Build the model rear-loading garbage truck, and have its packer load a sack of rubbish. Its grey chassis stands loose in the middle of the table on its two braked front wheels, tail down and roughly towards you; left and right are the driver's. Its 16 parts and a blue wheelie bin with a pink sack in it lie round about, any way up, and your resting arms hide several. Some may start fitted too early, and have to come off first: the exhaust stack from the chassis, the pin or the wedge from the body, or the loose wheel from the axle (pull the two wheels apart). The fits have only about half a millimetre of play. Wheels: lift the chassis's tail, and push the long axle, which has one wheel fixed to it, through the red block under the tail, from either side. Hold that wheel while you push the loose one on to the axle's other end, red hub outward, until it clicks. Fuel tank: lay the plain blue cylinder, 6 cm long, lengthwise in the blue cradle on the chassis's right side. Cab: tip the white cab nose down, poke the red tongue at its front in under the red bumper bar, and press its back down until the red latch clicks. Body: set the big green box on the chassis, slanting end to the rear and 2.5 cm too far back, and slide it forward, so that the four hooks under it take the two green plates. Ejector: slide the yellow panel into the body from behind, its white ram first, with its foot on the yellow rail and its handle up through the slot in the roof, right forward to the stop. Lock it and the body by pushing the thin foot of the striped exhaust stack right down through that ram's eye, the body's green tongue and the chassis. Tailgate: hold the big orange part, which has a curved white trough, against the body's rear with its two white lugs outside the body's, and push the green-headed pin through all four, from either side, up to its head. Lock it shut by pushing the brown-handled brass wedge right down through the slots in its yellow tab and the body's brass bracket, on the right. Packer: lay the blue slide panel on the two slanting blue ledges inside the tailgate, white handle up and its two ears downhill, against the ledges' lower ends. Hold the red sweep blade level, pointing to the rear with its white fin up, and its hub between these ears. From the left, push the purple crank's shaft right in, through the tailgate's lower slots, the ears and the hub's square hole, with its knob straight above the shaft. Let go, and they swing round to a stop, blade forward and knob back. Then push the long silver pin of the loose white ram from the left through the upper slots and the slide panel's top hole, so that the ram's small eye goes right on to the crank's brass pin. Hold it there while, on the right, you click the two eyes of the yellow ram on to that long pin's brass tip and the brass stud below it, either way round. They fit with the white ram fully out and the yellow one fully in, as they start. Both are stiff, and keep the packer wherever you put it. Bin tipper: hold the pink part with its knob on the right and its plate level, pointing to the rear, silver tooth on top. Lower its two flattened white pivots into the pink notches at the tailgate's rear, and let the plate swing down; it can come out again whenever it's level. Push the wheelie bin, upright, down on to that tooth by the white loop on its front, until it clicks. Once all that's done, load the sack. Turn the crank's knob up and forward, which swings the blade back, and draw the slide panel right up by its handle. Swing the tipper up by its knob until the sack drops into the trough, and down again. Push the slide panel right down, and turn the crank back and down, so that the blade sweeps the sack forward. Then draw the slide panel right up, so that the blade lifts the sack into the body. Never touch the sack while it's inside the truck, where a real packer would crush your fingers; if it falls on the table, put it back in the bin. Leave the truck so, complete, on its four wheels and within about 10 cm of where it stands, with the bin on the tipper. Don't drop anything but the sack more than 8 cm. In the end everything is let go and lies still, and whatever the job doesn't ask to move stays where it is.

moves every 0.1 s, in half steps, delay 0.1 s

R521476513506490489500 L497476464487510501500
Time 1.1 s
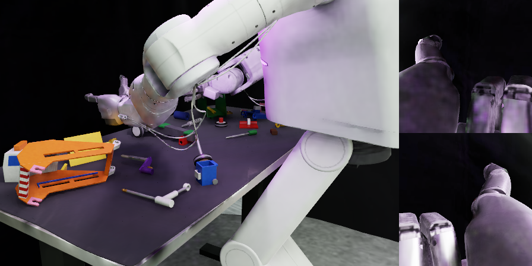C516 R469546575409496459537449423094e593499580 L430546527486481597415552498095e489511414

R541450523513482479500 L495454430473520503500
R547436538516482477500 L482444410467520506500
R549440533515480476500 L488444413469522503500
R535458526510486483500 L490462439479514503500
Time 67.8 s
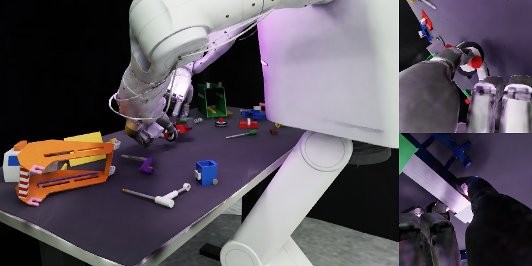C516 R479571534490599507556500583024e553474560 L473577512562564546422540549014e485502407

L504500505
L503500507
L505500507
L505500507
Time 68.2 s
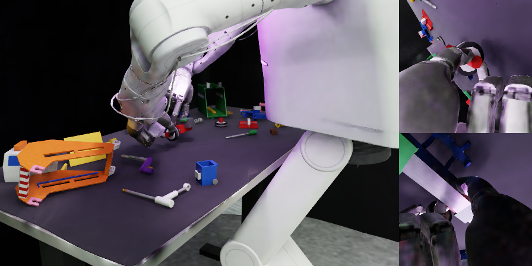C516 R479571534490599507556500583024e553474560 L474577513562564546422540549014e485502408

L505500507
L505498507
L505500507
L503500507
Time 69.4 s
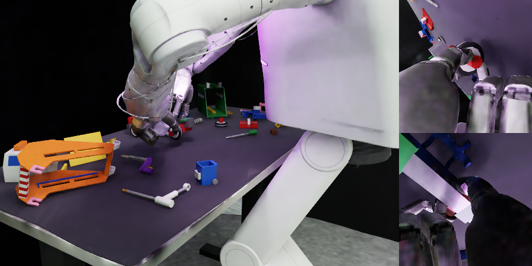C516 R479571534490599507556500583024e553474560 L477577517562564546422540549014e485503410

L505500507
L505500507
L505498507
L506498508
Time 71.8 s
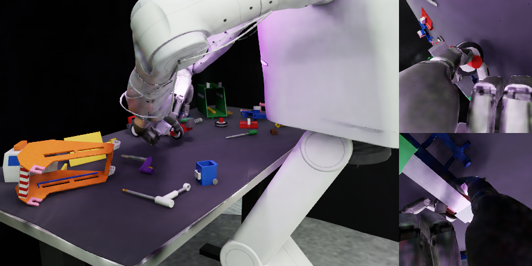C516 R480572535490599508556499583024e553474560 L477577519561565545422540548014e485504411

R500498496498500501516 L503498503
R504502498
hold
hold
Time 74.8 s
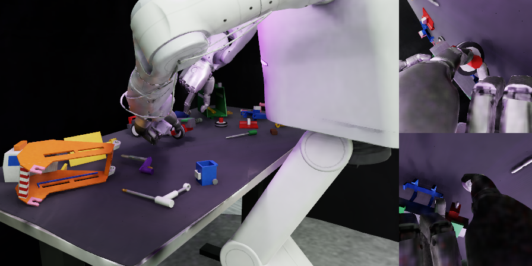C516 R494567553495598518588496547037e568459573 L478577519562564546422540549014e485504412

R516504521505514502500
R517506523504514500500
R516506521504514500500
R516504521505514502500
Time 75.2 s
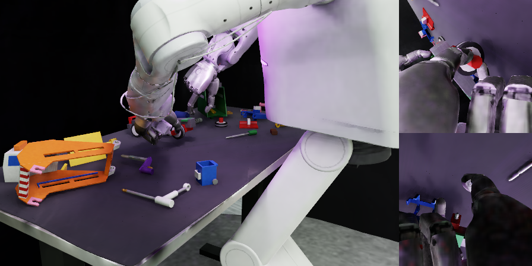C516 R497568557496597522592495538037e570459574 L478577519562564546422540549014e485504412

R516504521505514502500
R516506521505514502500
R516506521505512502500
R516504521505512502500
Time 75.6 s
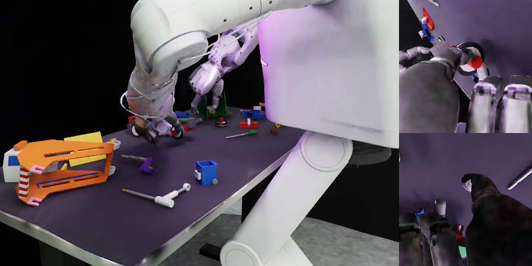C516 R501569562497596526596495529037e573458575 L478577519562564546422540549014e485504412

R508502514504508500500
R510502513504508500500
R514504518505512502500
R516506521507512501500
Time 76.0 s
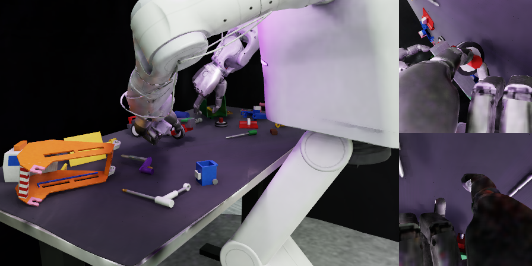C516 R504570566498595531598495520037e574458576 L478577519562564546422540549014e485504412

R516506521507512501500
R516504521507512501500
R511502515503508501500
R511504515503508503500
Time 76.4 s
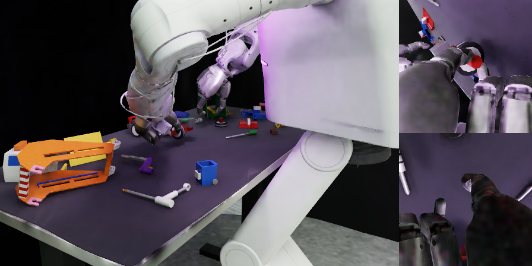C516 R507571570500594535599495513037e576458577 L478577519562564546422540549014e485504412

R514504518508510503500e500496500
R515506520507510501500e500498500
R512504517507508501500
R514504516507508501500
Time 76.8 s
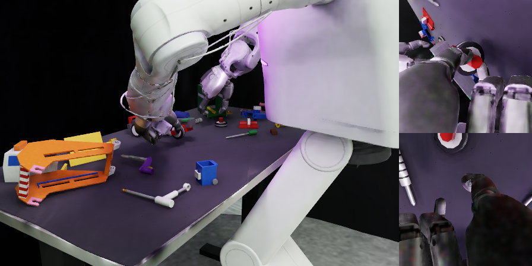C516 R510572574501592540600496506037e576458578 L478577519562564546422540549014e485504412

R511504515505508502500
R509504511503506501500
R509504509503506501500
R509502511505506502500
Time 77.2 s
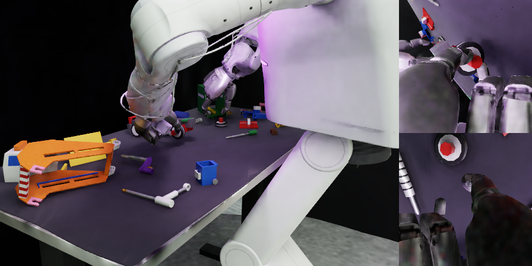C516 R512573576502590543600497501037e577458578 L478577519562564546422540549014e485504412

R509502511505506502500
R507502510e513512510
R506502508503504501500e516514511
R505504507
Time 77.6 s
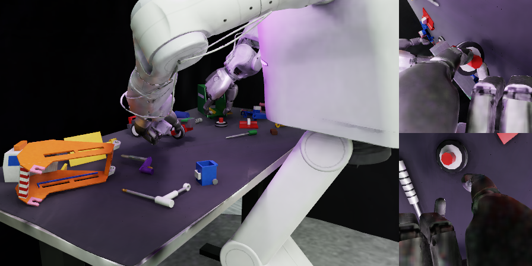C516 R514573579503589546600498497037e579460579 L478577519562564546422540549014e485504412

R504502505503504501500
R505500507
R505502507
R504502505503502501500
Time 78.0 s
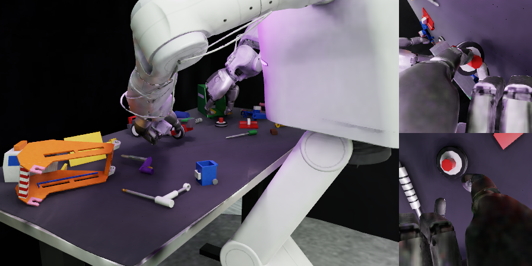C516 R515574580503588547600498496037e580461580 L478577519562564546422540549014e485504412

R502502505e515514509
R504502505503504501500e518516512
R505502507
R504502505502504499500
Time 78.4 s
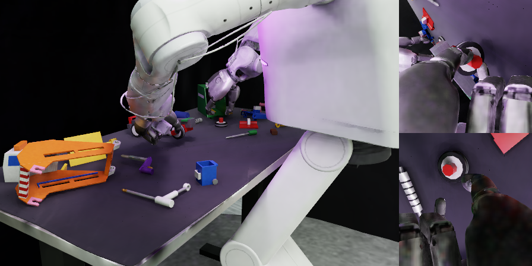C516 R516574581504587549600499494037e582463581 L478577519562564546422540549014e485504412

R505502507
R504502505503502501500e515512509
R502500505e517516510
R504502505
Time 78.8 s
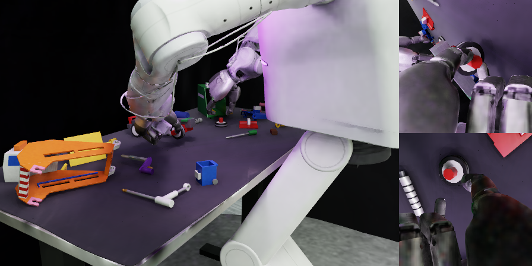C516 R517574582504586550600499492037e584464582 L478577519562564546422540549014e485504412

hold
hold
hold
hold
R499502503501502502486
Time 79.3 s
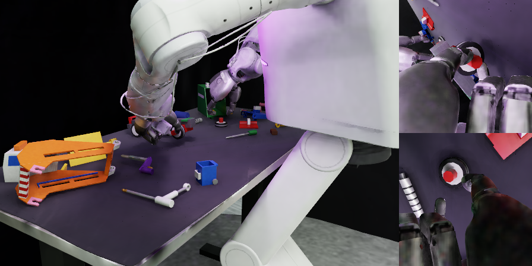C516 R517574582504586550600500492037e584465583 L478577519562564546422540549014e485504412

R499504503501502502486
R499506503500500500494
R499506503
R499506503e517518508
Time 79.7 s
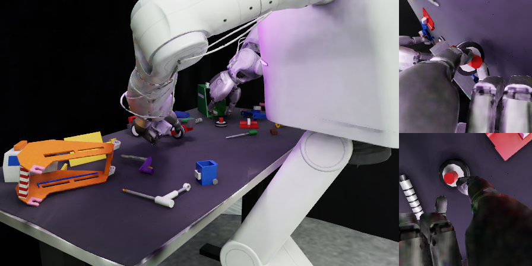C516 R517575583504586550600500491025e585466583 L478577519562564546422540549014e485504412

R499506503e519522509
R504508505
R502506504
R500506504
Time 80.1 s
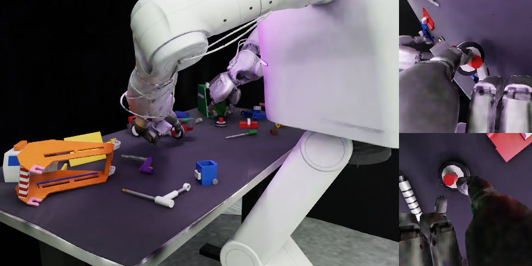C516 R517576583504586550600500491025e587469584 L478577519562564546422540549014e485504412

R500506504
R499506503e513516505
R499506503e516520506
R504508505
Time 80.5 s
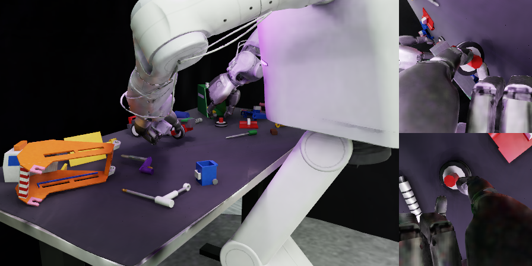C516 R517577584504586550600500492025e587470584 L478577519562564546422540549014e485504412

R502508504
R500506504
R499504503
R499506503e513516505
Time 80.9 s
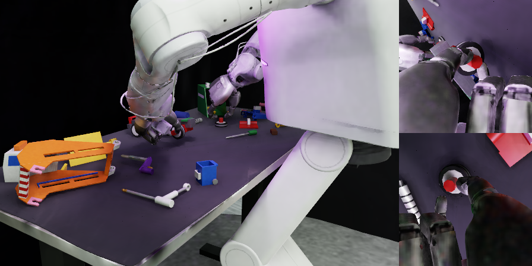C516 R517579585505586550600500491025e589472585 L478577519562564546422540549014e485504412

R502508504e515518504
R505508507
R499504503
R499506503
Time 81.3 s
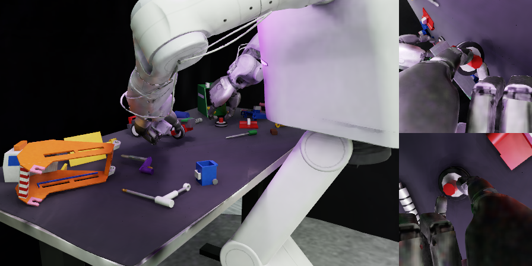C516 R517580586505586550600500491025e590475585 L478577519562564546422540549014e485504412

R499506503
R499506503e512516503
R501506502e515518504
R504508505
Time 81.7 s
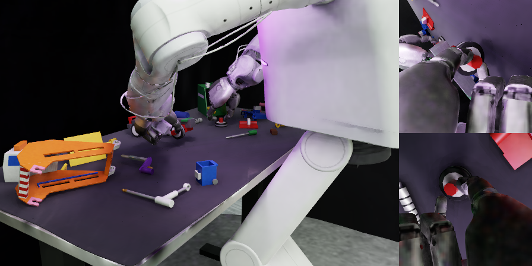C516 R517581586504586550600500492025e591476585 L478577519562564546422540549014e485504412

R500506504
R499506503
hold
Re507506501
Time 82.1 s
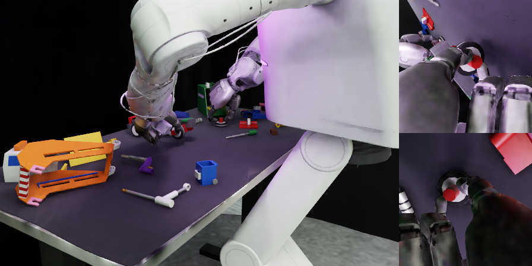C516 R517582587505586550600500491025e591478585 L478577519562564546422540549014e485504412

Re508506503
hold
hold
hold
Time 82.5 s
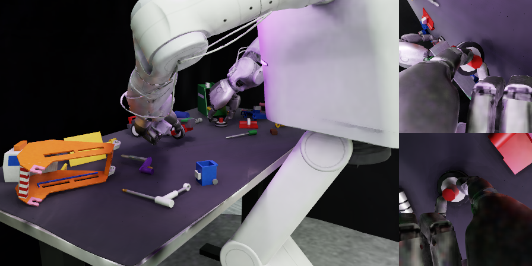C516 R517582587504586550600500491025e592478585 L478577519562564546422540549014e485504412

hold
hold
hold
hold
R500500500498500501475
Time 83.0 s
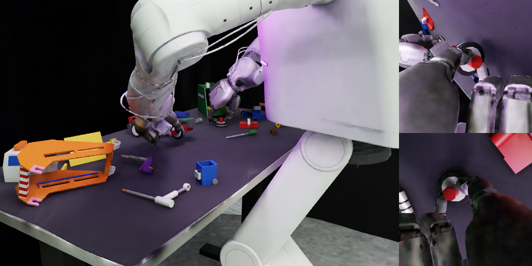C516 R517582587504586550600500491025e592478585 L478577519562564546422540549014e485504412

R500500500498500501475
R500500500500500500489
R500500500500500500489
R500500500500500500489
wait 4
R500478500
R500456500
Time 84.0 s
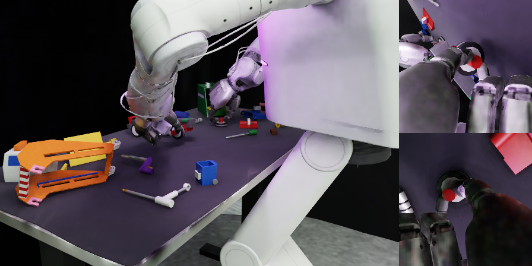C516 R517581586504587550600500492014e593478585 L478577519562564546422540549014e485504412

R494462492487510499490
R489476481475518498490
R488488477472518497490
R488498477470518496490
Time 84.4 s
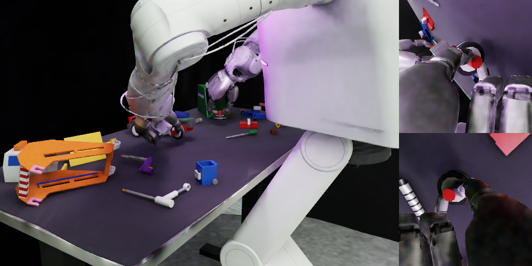C516 R515575583510593536598497482014e595475586 L478577519562564546422540549014e485504412

R493502484481512497490
R490502483481512497490
R488502477474518496490
R493500484481512497490
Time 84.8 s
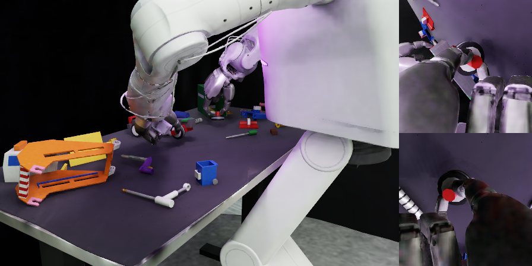C516 R513575579515597517595490471014e594477586 L478577519562564546422540549014e485504412

R493500484481512497490
R488502479474518496490
R493502484481512497490
R493502484481512497490
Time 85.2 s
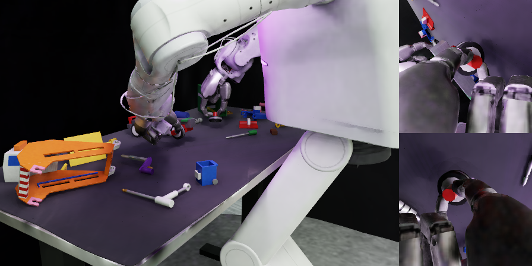C516 R511575576518598502592484464014e593478585 L478577519562564546422540549014e485504412

R490502478474516496490
R493502484481510497490
R493500484481512497490
R489500476474518496490
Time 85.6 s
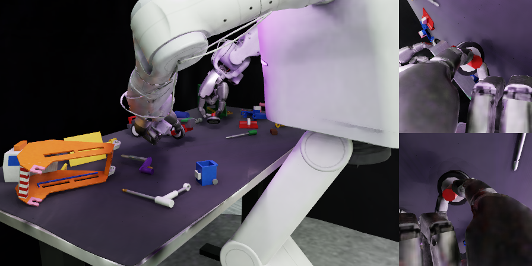C516 R509575572519597484588476458014e592480585 L478577519562564546422540549014e485504412

R493502484481512497490
R493502484481512497490
R488502477474516496490
R492502482481510497490
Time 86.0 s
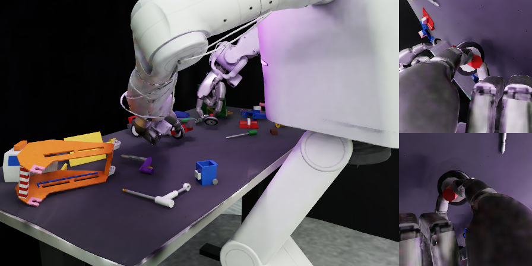C516 R507576568518592466582466453014e591483584 L478577519562564546422540549014e485504412

R492502482481512497490
R489500476474518496490
R493502484481512497490
R493502484481512497490
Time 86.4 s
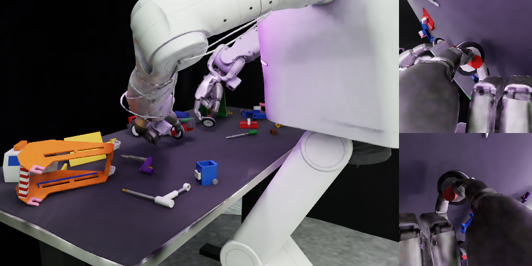C516 R505576564516586452577458451014e589486584 L478577519562564546422540549014e485504412

R489500476474516496490
R493500484481512497490
R493502484479512498490
R489502476472516497490
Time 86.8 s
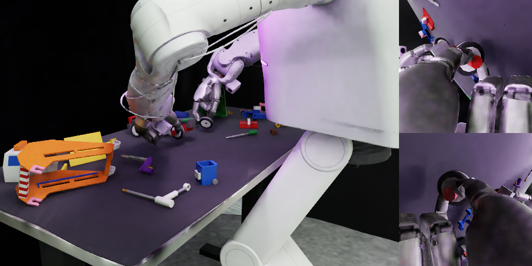C516 R503576560511577437571449451014e589489583 L478577519562564546422540549014e485504412

R492502482481512497490
R493500484484510498490
R490500483479514496490
R492502482479512496490
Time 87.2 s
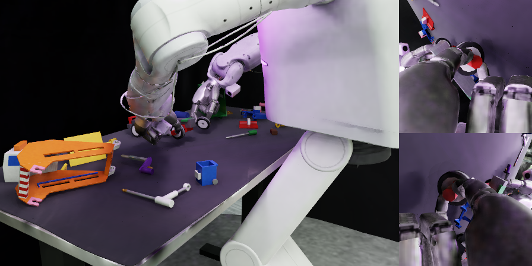C516 R501576557506566425564440453014e588492582 L478577519562564546422540549014e485504412

R492502482481512497490
R493500484482512499490
R494500485484510498490
R494500487486508498490
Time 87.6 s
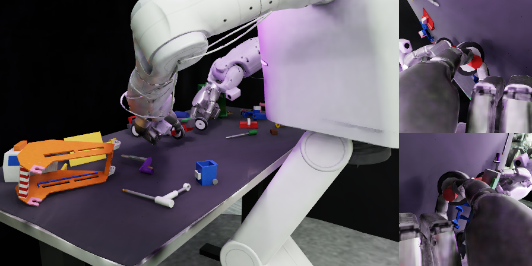C516 R500576553500555417560433456014e588495581 L478577519562564546422540549014e485504412

R494502487488508497490
R495502489488508499490
R495500489488508499490
R496500491488506499490
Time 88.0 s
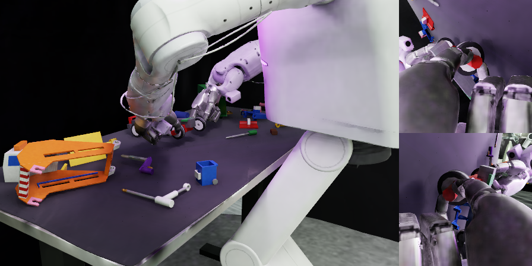C516 R498577551496548412556428458014e588497580 L478577519562564546422540549014e485504412

R496500491491506500490
R496500491491506500490
R498500495493504499490
R498500495493504499490
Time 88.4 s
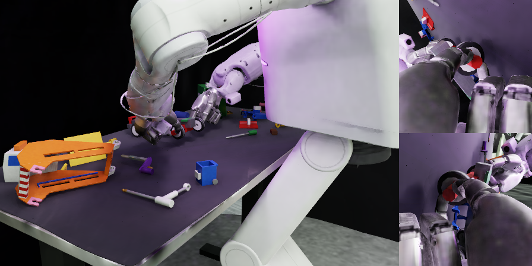C516 R498577550492542410554426460014e588499579 L478577519562564546422540549014e485504412

R497498493493504499490
R497500493493504499490
R497500493493504499490
R496500491491504500490
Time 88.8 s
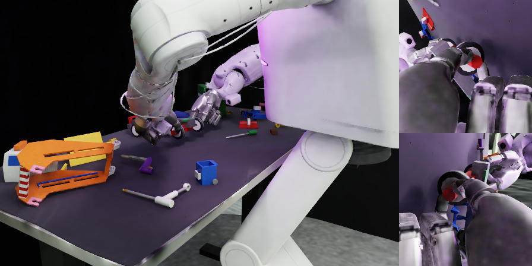C516 R497577548490538408552423463014e588500579 L478577519562564546422540549014e485504412

R497500493491506500490
R497500493493506499490
R497500493493504499490
R498500495493504499490
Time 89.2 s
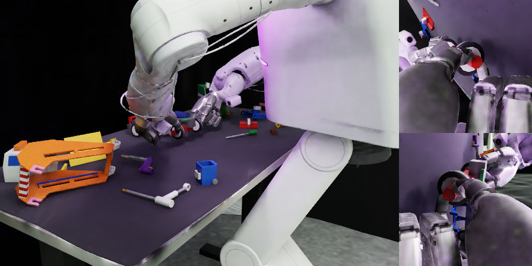C516 R496577547487533407550421465014e588501578 L478577519562564546422540549014e485504412

R498498496
hold
hold
hold
